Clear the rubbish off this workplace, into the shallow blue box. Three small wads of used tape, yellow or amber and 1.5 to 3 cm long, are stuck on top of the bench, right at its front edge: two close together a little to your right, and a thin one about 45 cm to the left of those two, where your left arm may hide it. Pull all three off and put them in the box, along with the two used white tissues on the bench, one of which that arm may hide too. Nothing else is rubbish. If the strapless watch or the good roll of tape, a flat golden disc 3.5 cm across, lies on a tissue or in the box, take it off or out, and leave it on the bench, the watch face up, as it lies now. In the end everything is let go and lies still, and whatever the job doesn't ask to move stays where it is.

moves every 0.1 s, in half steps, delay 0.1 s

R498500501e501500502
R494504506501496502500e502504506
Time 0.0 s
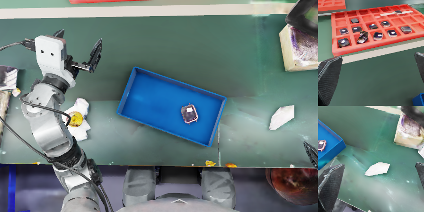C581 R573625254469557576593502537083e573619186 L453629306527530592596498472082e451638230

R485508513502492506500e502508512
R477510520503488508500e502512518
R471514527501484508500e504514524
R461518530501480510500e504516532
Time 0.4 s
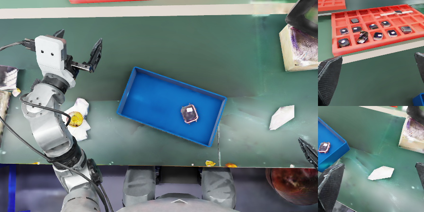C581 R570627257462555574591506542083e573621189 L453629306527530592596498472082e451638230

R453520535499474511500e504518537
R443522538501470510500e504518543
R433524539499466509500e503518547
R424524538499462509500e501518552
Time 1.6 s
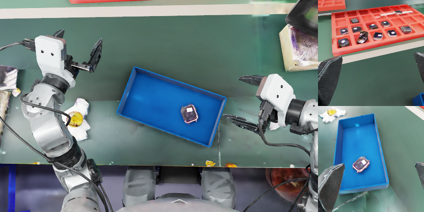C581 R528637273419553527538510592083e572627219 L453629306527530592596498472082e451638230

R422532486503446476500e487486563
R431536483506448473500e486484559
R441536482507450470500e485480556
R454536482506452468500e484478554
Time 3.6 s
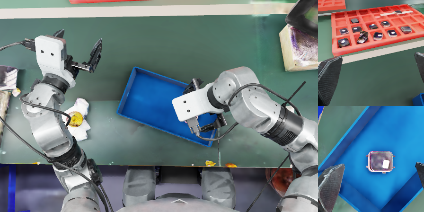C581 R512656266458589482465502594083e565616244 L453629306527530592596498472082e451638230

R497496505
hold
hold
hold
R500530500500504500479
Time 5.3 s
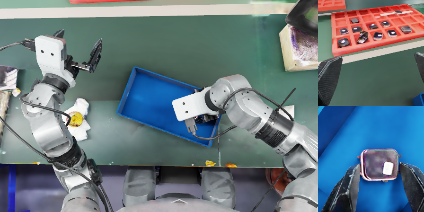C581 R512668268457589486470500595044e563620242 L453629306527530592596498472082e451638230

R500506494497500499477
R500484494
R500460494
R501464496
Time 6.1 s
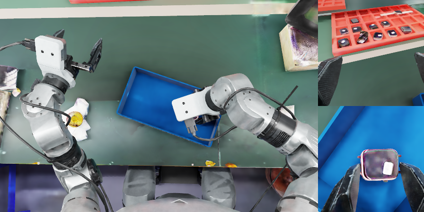C581 R512664267458590485470501595044e564619242 L453629306527530592596498472082e451638230

R499494504
R501496502
hold
hold
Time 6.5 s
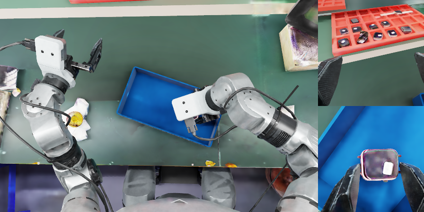C581 R512664267458590486470501595044e565618242 L453629306527530592596498472082e451638230

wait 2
R509482497
R521466493
R532462487500504500490
R537466484
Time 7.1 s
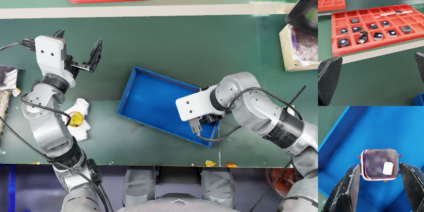C581 R515659267458590487470501596044e568616241 L453629306527530592596498472082e451638230

R544476481499506503490
R546480480
R546484480501504502490e542468467
R546488480501504502490e539464466
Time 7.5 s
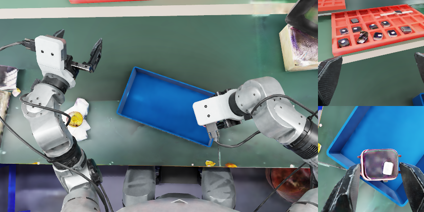C581 R525656263458590487473502596044e575612235 L453629306527530592596498472082e451638230

R546496480
R546502478499504503490
R547504484
R547510484501506502490
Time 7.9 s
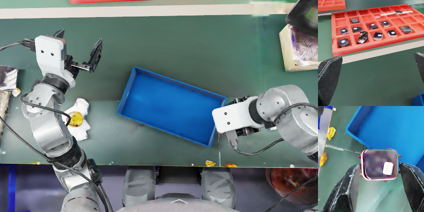C581 R534656259458590487476503597044e581607228 L453629306527530592596498472082e451638230

R544518487501504504490
R545526489503506503490
R539534491
R535542492502504499490
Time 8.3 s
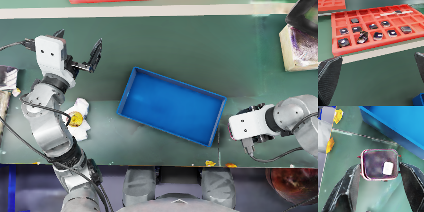C581 R541660256456589488478502598044e583606223 L453629306527530592596498472082e451638230

R527550497
R522560497
R515548493
R515532493
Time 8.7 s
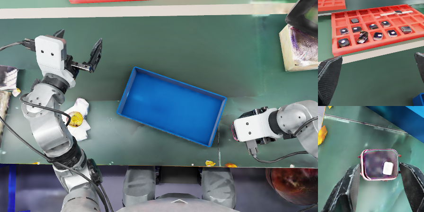C581 R544668256455589490479500598044e583608221 L453629306527530592596498472082e451638230

R510516492497502497519
R506512494497502499519
R506508494497502499514
R506508492
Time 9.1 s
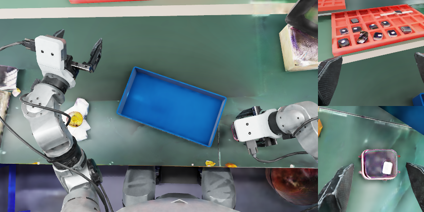C581 R544668256455589490479500598061e583609221 L453629306527530592596498472082e451638230

R506508492
R506508494
R506506494
R505492496
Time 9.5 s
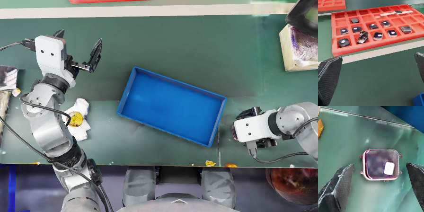C581 R544669255455589490480501598061e583609221 L453629306527530592596498472082e451638230

R503478497
R488450489
R473428482
R464414474
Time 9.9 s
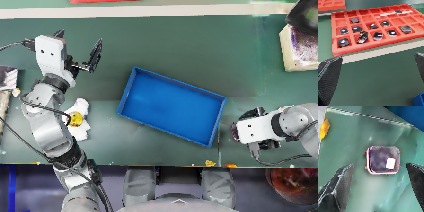C581 R544662254458590490480501598061e584604219 L453629306527530592596498472082e451638230

R461412471
R472442480
R482472489
R492492501
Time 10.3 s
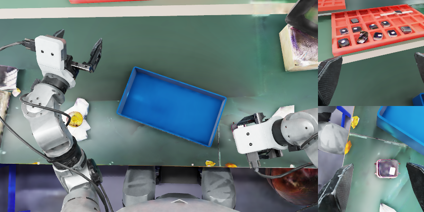C581 R540652250457590490479501598061e586597218 L453629306527530592596498472082e451638230

R496496501
R499498503
hold
hold
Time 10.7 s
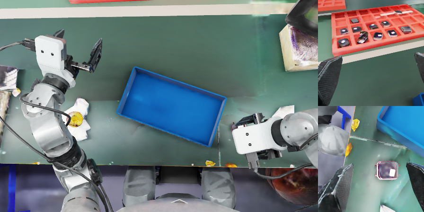C581 R540651250456589490480501598061e586597218 L453629306527530592596498472082e451638230

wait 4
R492502494e500502500
R470506480499502504500e500504500
R447512461499504509500e499508503
R433516438495506510500e499512503
R433514425494504508500e499514503
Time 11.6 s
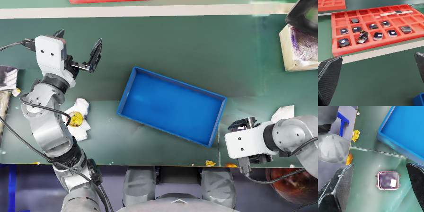C581 R530653244451587492483499598061e585598218 L453629306527530592596498472082e451638230

R446508427496502506500e499512503
R466506444e498508501
R484504465e500504500
R496504480
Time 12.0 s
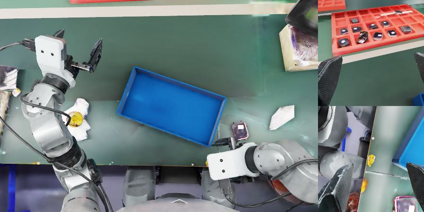C581 R525653237449586492483499599061e585599219 L453629306527530592596498472082e451638230

R500504487
R501504489
R501504489
R499502490
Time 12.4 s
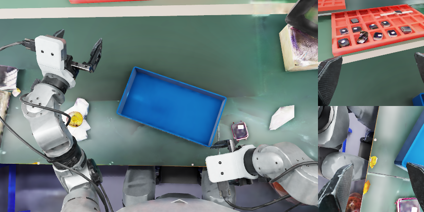C581 R525653237449586492484500599061e585599219 L453629306527530592596498472082e451638230

R499502492
R500500494
R501500496
hold
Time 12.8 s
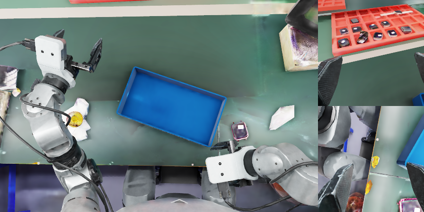C581 R525654236450586491484501599061e585599219 L453629306527530592596498472082e451638230

R497498497
hold
hold
hold
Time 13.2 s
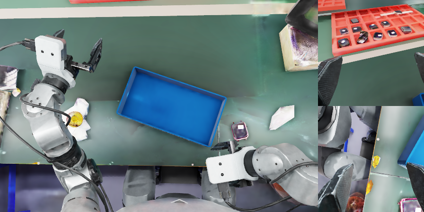C581 R525654236450586491484501599061e585599219 L453629306527530592596498472082e451638230

hold
R497526499500500500465
R496548499500500500465
R501552504501500497478
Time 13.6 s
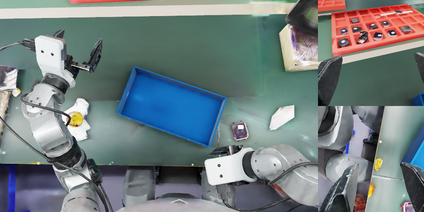C581 R523656234448584489482502598031e585601219 L453629306527530592596498472082e451638230

R511552507501504496495
R511548507
R509544508
R509538508
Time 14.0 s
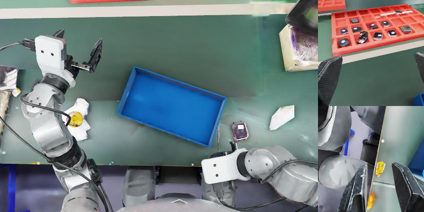C581 R523663235448585489483502598027e584606219 L453629306527530592596498472082e451638230

R510532505
R510526505
R510522505
R508520506
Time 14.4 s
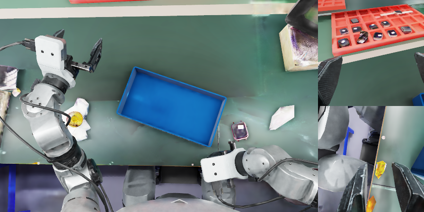C581 R523667235448585490483502598027e583609219 L453629306527530592596498472082e451638230

R508520504
R508522504
R509522503
R510520505
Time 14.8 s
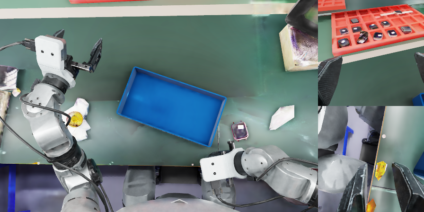C581 R523669235448585490483502599027e583610218 L453629306527530592596498472082e451638230

R509514503
R508512504
R508510504
R508510504
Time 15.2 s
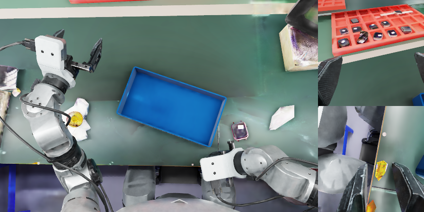C581 R523670235448585490483502599027e583610218 L453629306527530592596498472082e451638230

R508508504
R508508504
R507506502
R505506503
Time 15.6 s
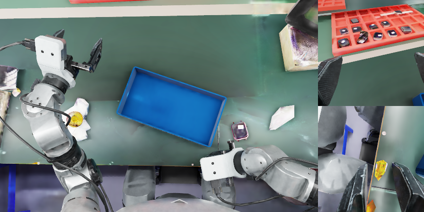C581 R523670235448585490483501599026e583610218 L453629306527530592596498472082e451638230

R505506503
R507506502
R507504502
R506504500
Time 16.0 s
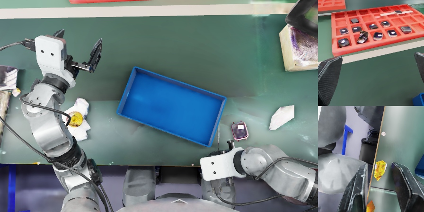C581 R523670235448585490483501598026e583610218 L453629306527530592596498472082e451638230

R506504500
R507504502
R507504502
R507504502
R507506502499502496495
R507506502499502496495
R506506500499502496476
R506506498499502496478
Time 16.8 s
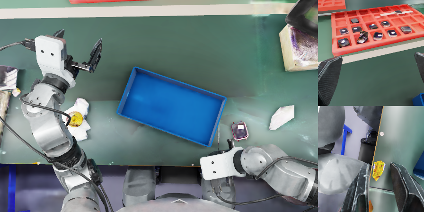C581 R523670236448585491483500599012e583611219 L453629306527530592596498472082e451638230

R506504498499502496488
R506504498499500496488
R506504498499500496488
R506494498
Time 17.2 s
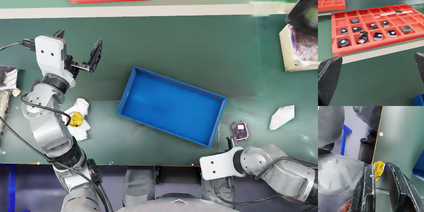C581 R523670236448585491483500599012e583610219 L453629306527530592596498472082e451638230

R506484498
R505474503
R499464509
R492470507
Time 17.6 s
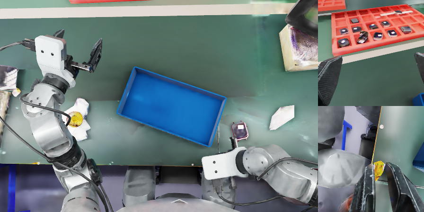C581 R525668236451587491484501599012e583609219 L453629306527530592596498472082e451638230

R492484503
R496492501
R496494501
R494492502
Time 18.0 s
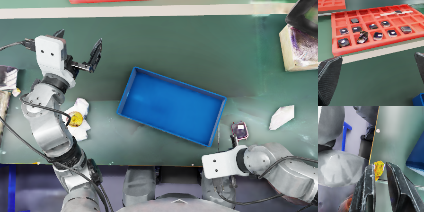C581 R525666237451587491484501599012e583608219 L453629306527530592596498472082e451638230

R494494500
R496494501
R498496501
hold
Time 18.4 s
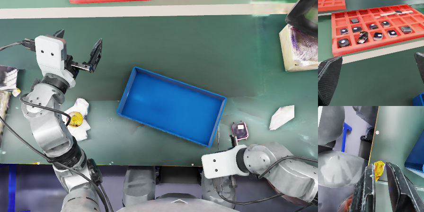C581 R524666237450586491484501599012e583608219 L453629306527530592596498472082e451638230

hold
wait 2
R499480503
R497460503
R495448510501502502490
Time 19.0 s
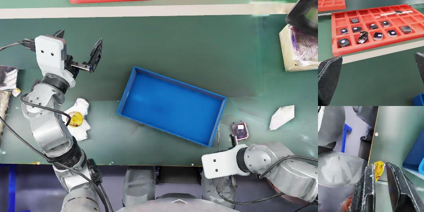C581 R524661238450586491483500599012e584606220 L453629306527530592596498472082e451638230

R490448514
R485454526501502504490
R482460534
R480476540499502504490
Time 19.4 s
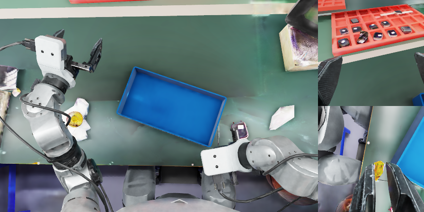C581 R521653242447585492483498598012e583605224 L453629306527530592596498472082e451638230

R480486547499504504490
R483504550501506504490
R482512553501506504490
R483526550501504504490
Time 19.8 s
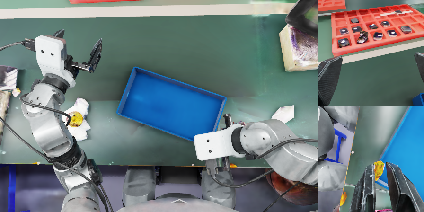C581 R517652249444583492484498599012e580608229 L453629306527530592596498472082e451638230

R485532551
R489542544504502501490
R490548539504502501490
R493554530
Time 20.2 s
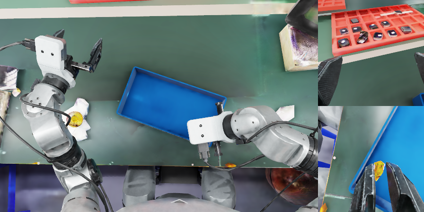C581 R513658256442581493485497599013e577613232 L453629306527530592596498472082e451638230

R497556522
R503538514504502499514
R504518511504502499514
R503504508504502499511
